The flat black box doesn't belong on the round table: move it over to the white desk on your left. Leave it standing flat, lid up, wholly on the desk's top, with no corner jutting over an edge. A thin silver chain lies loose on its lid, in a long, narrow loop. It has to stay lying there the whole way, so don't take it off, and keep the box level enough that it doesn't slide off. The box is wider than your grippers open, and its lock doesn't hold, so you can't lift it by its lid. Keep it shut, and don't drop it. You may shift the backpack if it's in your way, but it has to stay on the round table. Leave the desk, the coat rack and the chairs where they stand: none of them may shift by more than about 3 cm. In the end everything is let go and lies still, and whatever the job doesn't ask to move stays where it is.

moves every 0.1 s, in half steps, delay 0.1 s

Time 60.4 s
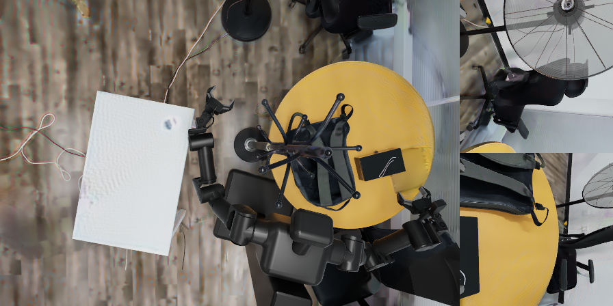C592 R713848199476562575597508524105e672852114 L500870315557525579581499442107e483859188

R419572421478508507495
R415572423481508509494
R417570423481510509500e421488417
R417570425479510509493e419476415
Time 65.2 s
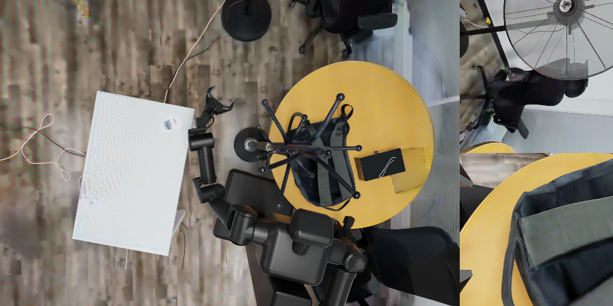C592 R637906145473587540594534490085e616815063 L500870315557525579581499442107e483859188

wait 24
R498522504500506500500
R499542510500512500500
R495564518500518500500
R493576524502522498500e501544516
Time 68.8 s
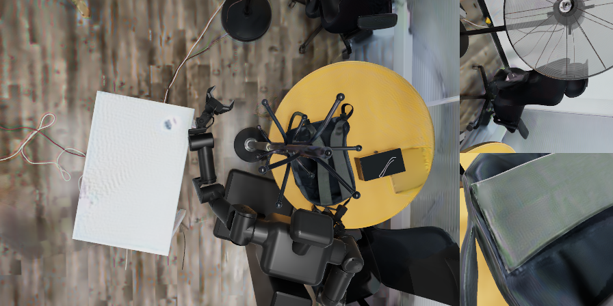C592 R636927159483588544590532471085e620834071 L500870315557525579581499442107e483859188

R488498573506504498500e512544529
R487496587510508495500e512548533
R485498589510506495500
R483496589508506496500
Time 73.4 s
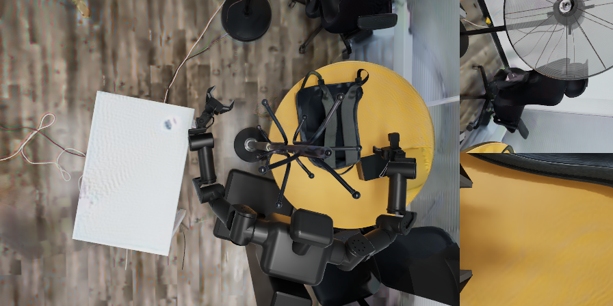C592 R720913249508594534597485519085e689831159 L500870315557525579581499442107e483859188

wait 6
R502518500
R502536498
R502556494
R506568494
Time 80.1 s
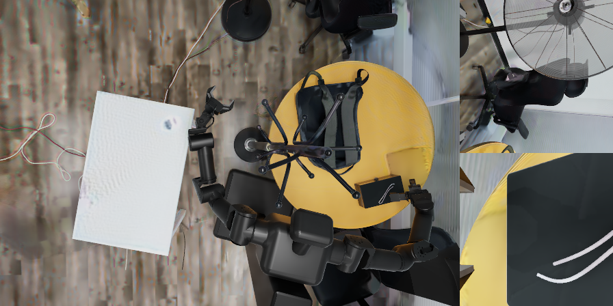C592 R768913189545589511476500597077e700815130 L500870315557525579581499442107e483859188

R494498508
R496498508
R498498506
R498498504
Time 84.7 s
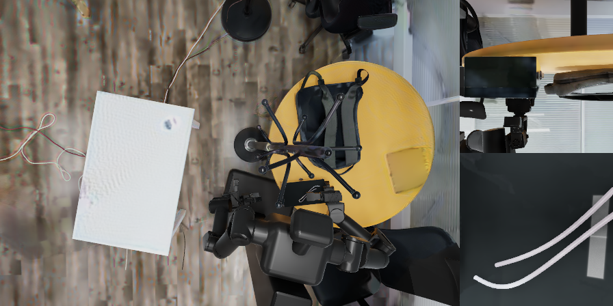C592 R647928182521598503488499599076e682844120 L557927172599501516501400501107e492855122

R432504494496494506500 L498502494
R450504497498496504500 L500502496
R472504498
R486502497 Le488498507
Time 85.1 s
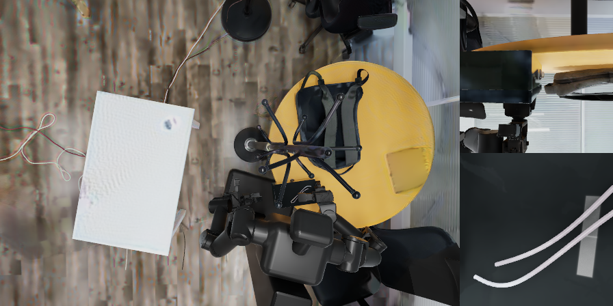C592 R635929182518598504485499599076e676850120 L558927171599501515501400501107e488854124

R496502496 Le488498507
R496500496
R496500498
R496502496
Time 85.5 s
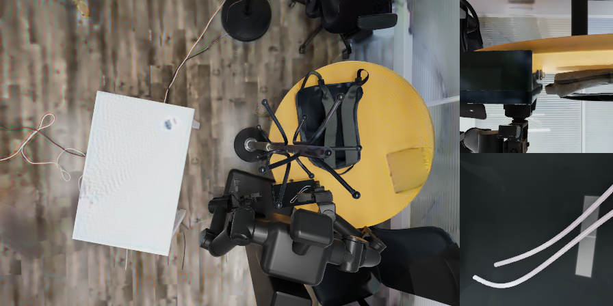C592 R635929182518598504485499599076e675851120 L558927171599501515501400501107e487854125

R496502498
R496500498
hold
hold
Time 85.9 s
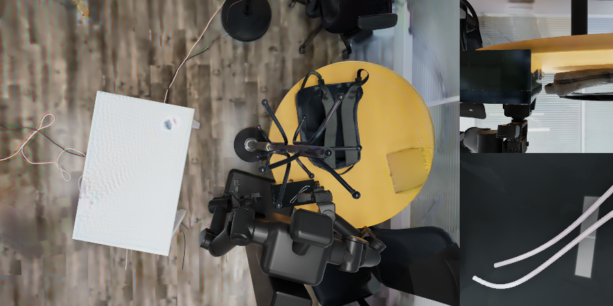C592 R634929181518598503485499599076e676851120 L558927171599501515501400501107e487854125

hold
R518496503 L518500501
R538492506 L536500504
R561462512 L558496507
R565434514 L569496510e515514511
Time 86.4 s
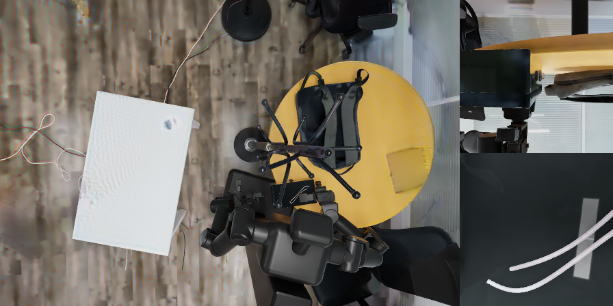C592 R638927181517599502484500599076e679848120 L562927172599502515502400501107e489855125

R557418515 L573496510e511514515
R549414513 L566498506
R537430510 L554498505
R529450510 L546496505500498498500
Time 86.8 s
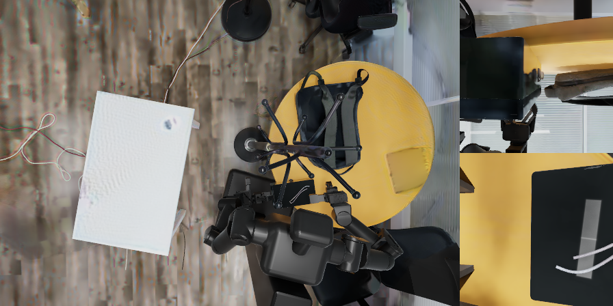C592 R648912183517599502484500599076e688837120 L575927174599502515502400501107e492858127

R516474505 L524498503500498498460e497506512
R510490505 L508498502500500498460e487502513
R506498504 L498504496500502502460
R506498504 L500500498500500500460
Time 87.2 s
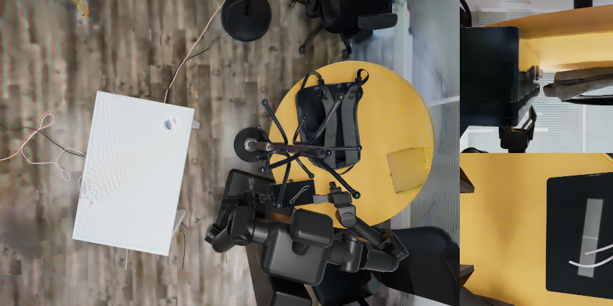C592 R650908183517598503484500599076e691833120 L580927174599500516500400501079e493859128

R506498504 L500502498500500500460
R506498504 L500502498500500500460
R504498504 L500502500500500502460
L500490500
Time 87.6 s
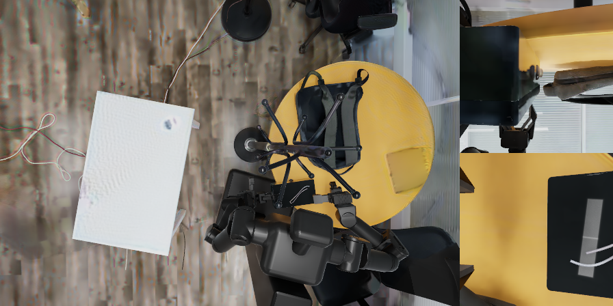C592 R650908183517598503484500599076e691833120 L580927174599500516500400501078e493859128

L500478498
L498466498
L500456500e462482498
L502452504502500494490e462486504
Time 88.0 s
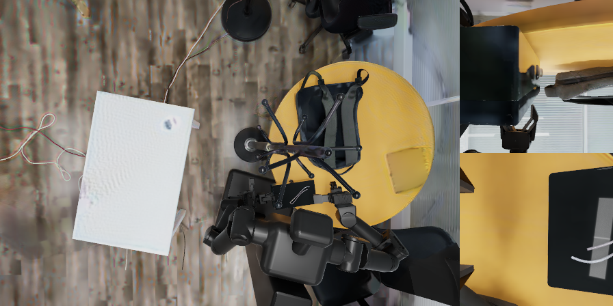C592 R650908184518598503484500599076e691833120 L579924174599504516504400501078e491857126

L504456500502502494490
L506472498500500494490
L504480502500498494490
L502484506502498494490
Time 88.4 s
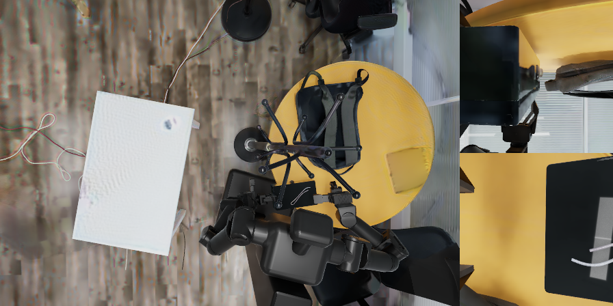C592 R650908184518598503484500599076e691832120 L579920173599504515504400501078e486855126

L504484506502500494490
L504484506502500494490
L504484506500500494490
L504486504
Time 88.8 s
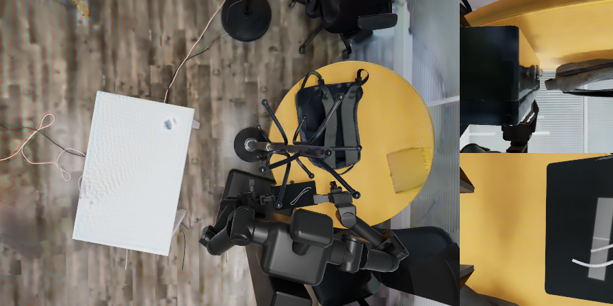C592 R650908184518598503484500599076e691832120 L579919174599503515503400501078e486854126

L502492504
L502496502
hold
hold
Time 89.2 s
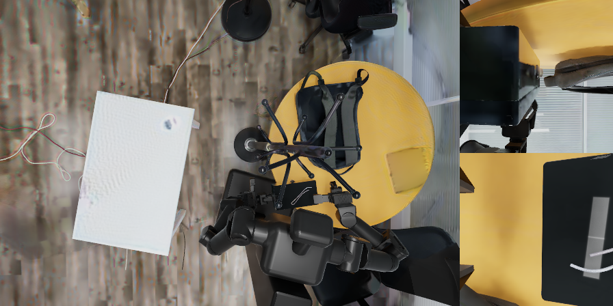C592 R650908184518598503484500599076e691832120 L580918174599501516501400501078e486854125

hold
L488498497500492500490
L476498495500486500490
L459500488500480500490
L449502485500474500490
L435504480498466502490e485456457
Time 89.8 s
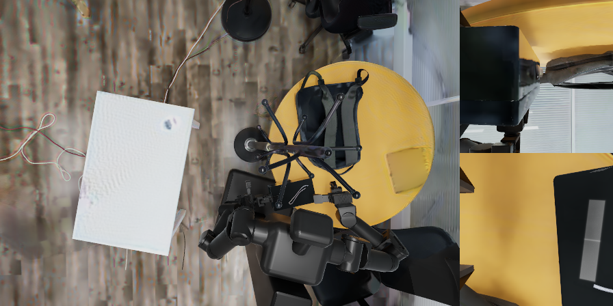C592 R650908184518598503484500599076e691832120 L574917174596500526500400499078e486850121

L426504476496462502490e487452457
L418504467496462502490
L412504467496456502490
L406506471496452502490
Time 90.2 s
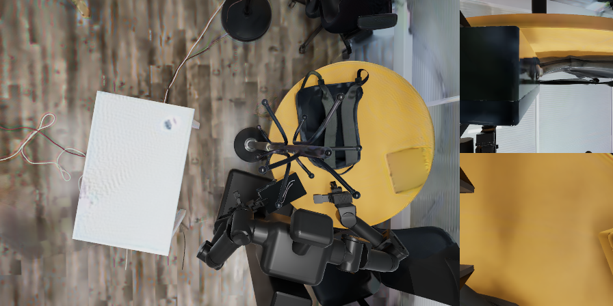C592 R650908184518598503484500599076e691832120 L559916171585499552499400500078e485842112

L408506471496452502490e512464467
L410506475496454504490e507472476
L416504473498458502490
L418504477498454502490
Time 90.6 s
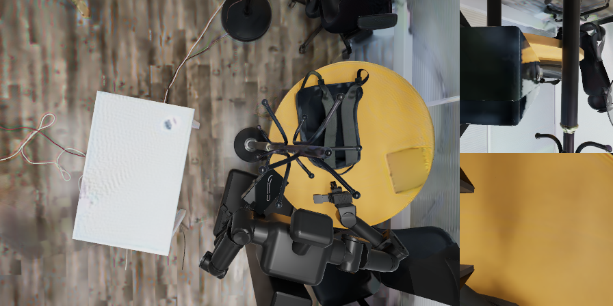C592 R650908184518598503484500599076e691832120 L540916168562499579499400500078e489835105

L417504483498452502490
L417504487498454502490e511490489
L417504489498454504490e504494496
L425502490498458502490
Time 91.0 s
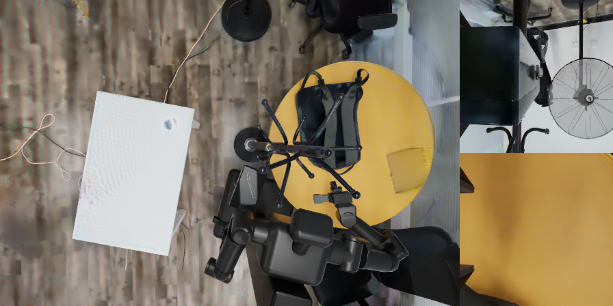C592 R650908184518598503484500599076e691832120 L522916166529500596499400500078e496833100

L430502494498458500490
L422502497498456502490
L420500499500454504490e512500497
L420498505500454504490e500504502
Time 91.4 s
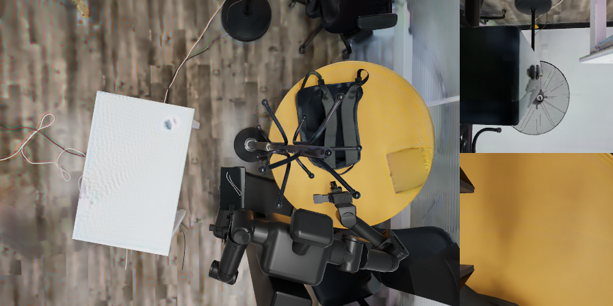C592 R650908184518598503484500599076e691832120 L506916165495501600499400501078e500832099

L428500510500458500490
L427500514500458500490
L421500515500454502490
L421498519502456504490
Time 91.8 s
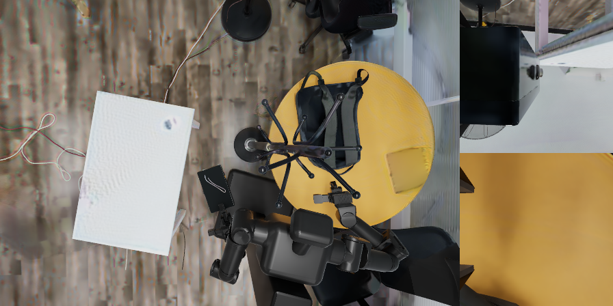C592 R650908184518598503484500599076e691832120 L490917166461502592498400501078e501834099

L421498521502456504490
L417498523502456504490
L415496525502456504490
L413496525502456502490
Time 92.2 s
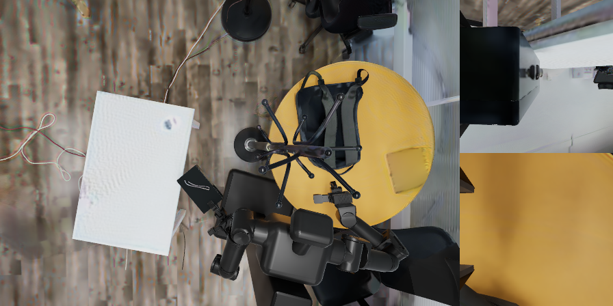C592 R650908184518598503484500599076e691832120 L473918168432502573498400501078e502838102

L411496527502456504490e490536529
L409494527502456504490
L408490534502458506490
L415492527502462506490
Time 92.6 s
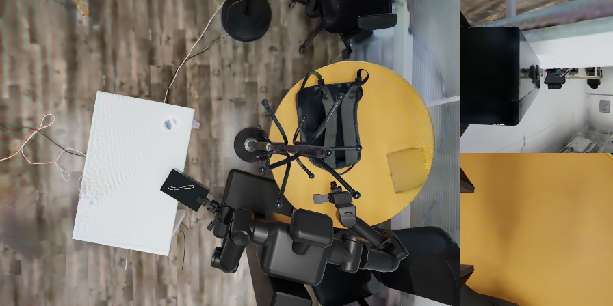C592 R650908184518598503484500599076e691832120 L456919171411503546497400501078e502845108

L423494525502466506490
L435492520502470504490
L441492516500474504490
L455490513500482506490
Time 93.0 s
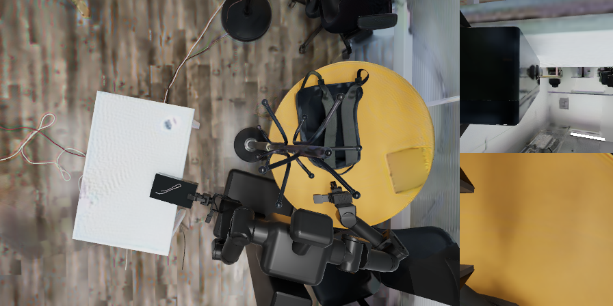C592 R650908184518598503484500599076e691832120 L444920175403503523497400500078e502853115

L463490510500486506490
L476492503500494504490
L484490501
L488492499
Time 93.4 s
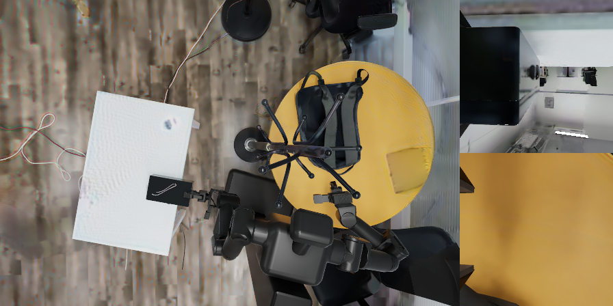C592 R650908184518598503484500599076e691832120 L439919176401503515497400499078e503856120

L488492499
L488490499
L488490499
L490492499
L494496500
L496498500
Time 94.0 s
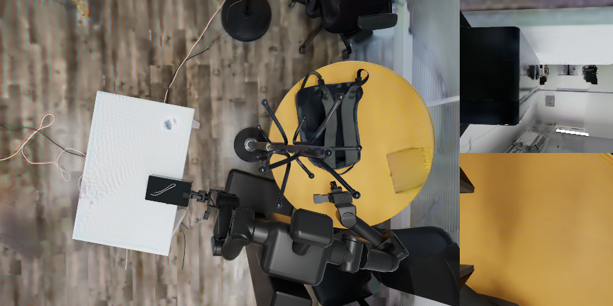C592 R650908184518598503484500599076e691832120 L438919176401501516499400499078e502856119

hold
hold
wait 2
L492510500
L482522503
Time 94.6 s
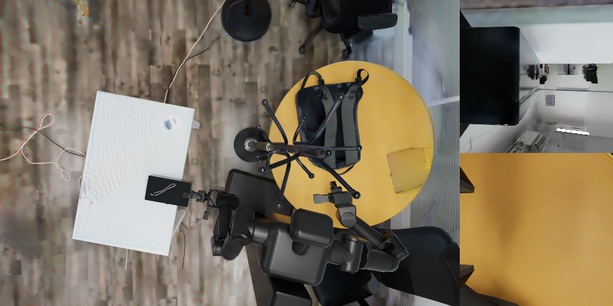C592 R650908184518598503484500599076e691832120 L438919176401501516499400500078e502856120

L484524505
L490520505e511512515
L496518502e515510511
L502516498
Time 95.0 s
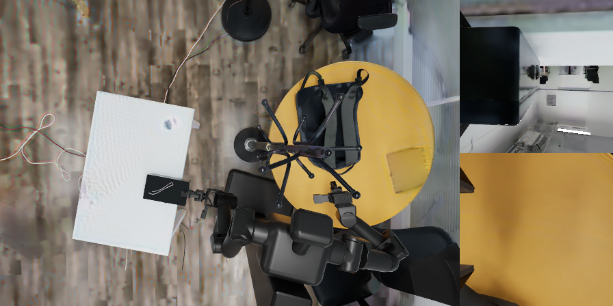C592 R650908184518598503484500599076e691832120 L435923177401500516499400500078e502858122

L504512500
L502504500
L502502500500498500530
L502500500500498500530
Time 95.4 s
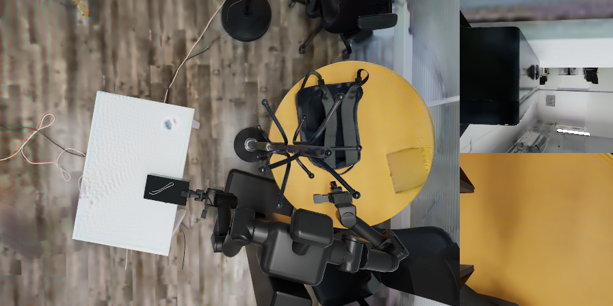C592 R650908184518598503484500599076e691832120 L435924177401500516500400500079e503859123

L504504500500500498526
L506510500500500496509
L506510498
L504506498
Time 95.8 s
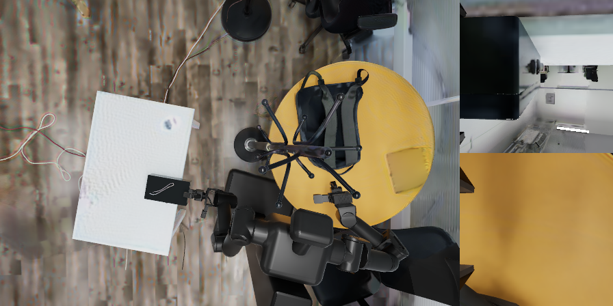C592 R650908184518598503484500599076e691832120 L434924177401499516500400500107e503859124

L504504500
L530502496
L558502491
L566502490
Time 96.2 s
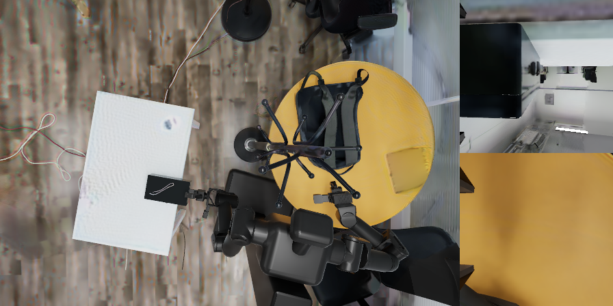C592 R650908184518598503484500599076e691832120 L438924176401500515500400499107e503859123

L559500488
L534500494500500498460
L510500497500500498460
L500498498500500502460
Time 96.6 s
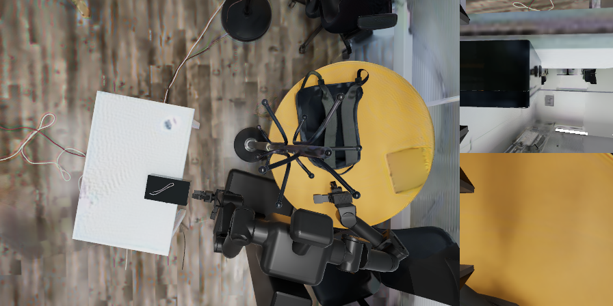C592 R650908184518598503484500599076e691832120 L448924175401501515499400499089e504858122

L500500498500500502460
L500500500500500500460
L500500500500500500468
L500500500500500500484
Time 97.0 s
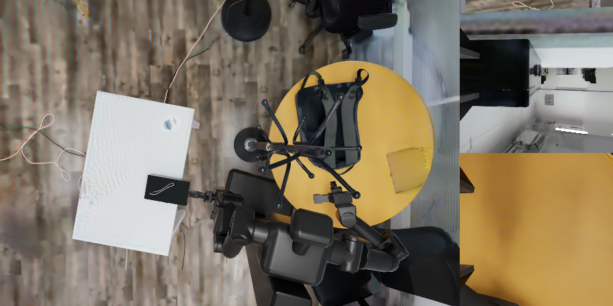C592 R650908184518598503484500599076e691832120 L448924175401500515499400499033e504858122

L500500500500500500494
hold
hold
hold
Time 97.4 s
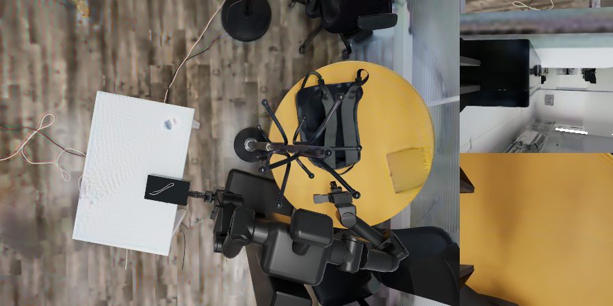C592 R650908184518598503484500599076e691832120 L448924175401500515499400499022e504858122

hold
L486500501
L474500504
L460498504
L452498507e504504504
L442496507e506506506
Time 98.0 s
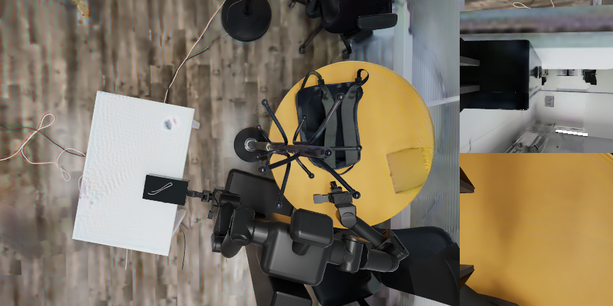C592 R650908184518598503484500599076e691832120 L443924176401501516499400499022e501858123

L442498503
L438496508
L436494510
L446496509e495506510
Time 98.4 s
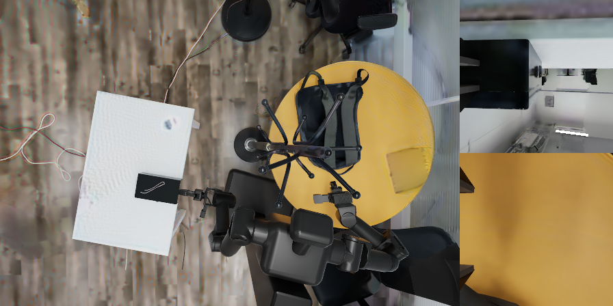C592 R650908184518598503484500599076e691832120 L431924177401501515499400499022e500859124

L454496507e503506510
L478500499
L492498498
hold
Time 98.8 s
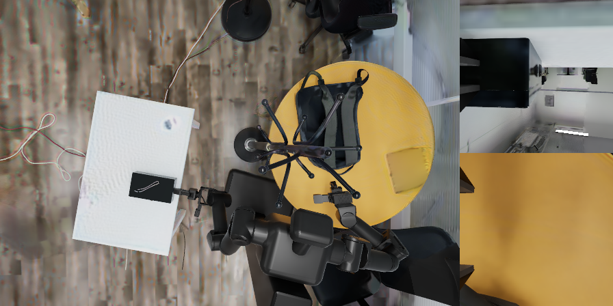C592 R650908184518598503484500599076e691832120 L425924178401501515499400499022e499859126

L496498500
L496498500
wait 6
L522498497
L544496493
L573496488498500498519
